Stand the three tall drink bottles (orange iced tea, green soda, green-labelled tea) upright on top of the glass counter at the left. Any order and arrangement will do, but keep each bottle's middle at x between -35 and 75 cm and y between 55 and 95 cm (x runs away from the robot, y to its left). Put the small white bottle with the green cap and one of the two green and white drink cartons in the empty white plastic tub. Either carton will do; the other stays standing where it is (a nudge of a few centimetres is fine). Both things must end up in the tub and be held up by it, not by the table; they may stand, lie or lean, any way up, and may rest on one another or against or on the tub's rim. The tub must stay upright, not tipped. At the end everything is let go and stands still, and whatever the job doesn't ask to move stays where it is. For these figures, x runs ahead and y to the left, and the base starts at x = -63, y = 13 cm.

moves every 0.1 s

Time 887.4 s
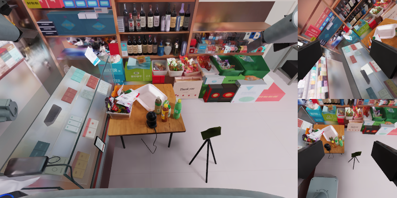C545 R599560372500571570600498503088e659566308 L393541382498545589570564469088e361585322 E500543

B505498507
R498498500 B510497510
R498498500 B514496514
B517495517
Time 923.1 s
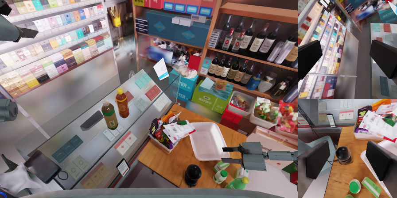C545 R612700336424558528544514589067e628651239 L398539381497545589571564470088e366582320 E500543

R570508441505500488500e521492452
R557503450505498489500e518491460
R544499460503498492500e515491469
R531498471502498494500e511493478
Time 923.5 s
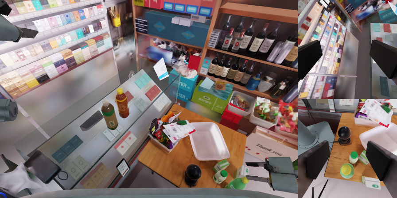C545 R634700317432566531543502590067e635648224 L398539381497545589570564470088e366582320 E500543

R518499483501499496500e506496487
R507500493e502498495
R502500499
hold
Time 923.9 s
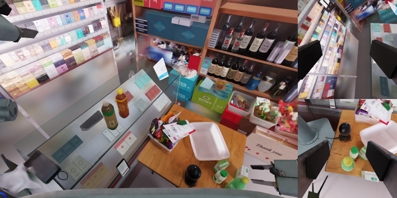C545 R637700314433568531542500591067e636647221 L398539380497545589571564470088e366582320 E500543

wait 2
R501506501e499501501
R502524503501500500500e498502505
R502544503e496503510
R500555499e495503512
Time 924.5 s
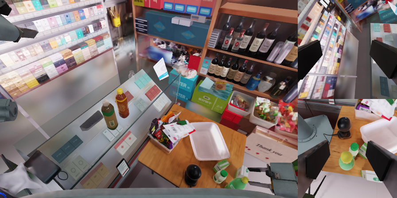C545 R638713314433568531541499591067e636647224 L398539380497545589571564470088e366582320 E500543

R498551496e496503512
R497534496e497502509
R498514499e499501504
R499502500
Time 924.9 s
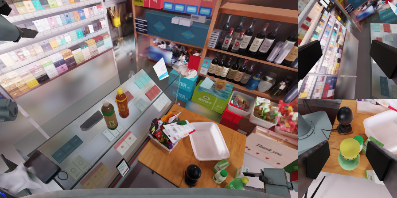C545 R638725313433568531542500591067e635648226 L398539380497545589571564470088e366582320 E500543

hold
hold
hold
R500500500499500500460
R500500500499500500460
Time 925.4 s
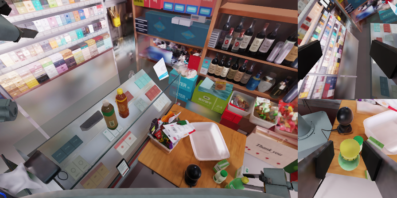C545 R638725313433568531542500591040e635648226 L398539380497545589571564470088e366582320 E500543

R500500500500500500460
R500500500500500500470
R500500500500500500471
R500500500500500500471
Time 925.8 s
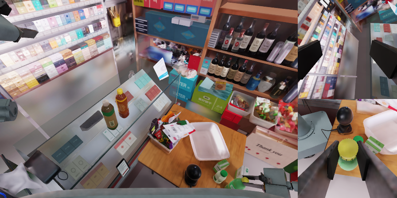C545 R638725313433568531542501591030e635648226 L398539380497545589571564470088e366582320 E500543

R500489501
R500477501
R500461502
R501450502
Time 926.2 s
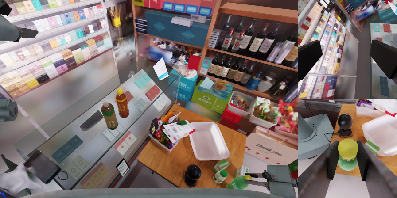C545 R637713313433568530542501591030e635647224 L398539380497545589571564470088e366582320 E500543

R502445502
R502444503
R502444505
R502444507
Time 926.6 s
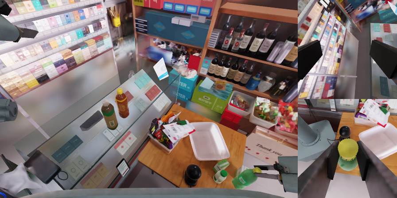C545 R638689315433568530542502591030e639646223 L398539380497545589571564470088e366582320 E500543

R502444510
R501444513500501499490
R500445518
R498446521
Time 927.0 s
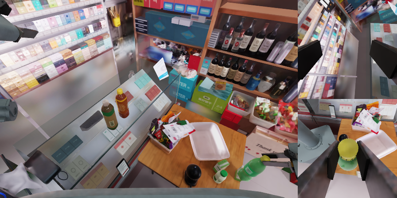C545 R637666321434568530543502590030e645644230 L398539380497545589571564470088e366582320 E500543

R495448526
R493450529
R491453533501500500490
R489455536
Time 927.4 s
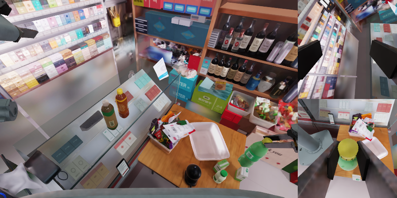C545 R634646333434568530543503590030e652640246 L398539381497545589571564470088e366582320 E500543

R486458539501501500490
R483459540
R482461540
R481462541e510478542
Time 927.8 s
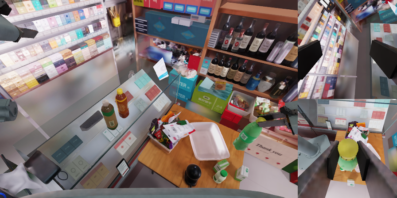C545 R626630350434568531544502590030e655633264 L398539380497545589571564470088e366582320 E500543

R480463541
R479463541
R477464541501501500490
R477464542
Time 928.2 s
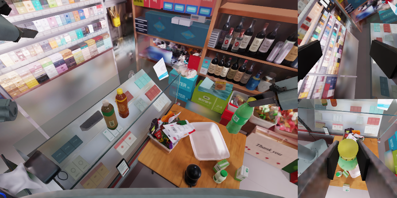C545 R618616367435569532545502589030e656623282 L398539380497545589571564470088e366582320 E500543

R476465541
R476464541
R477468537
R479471533
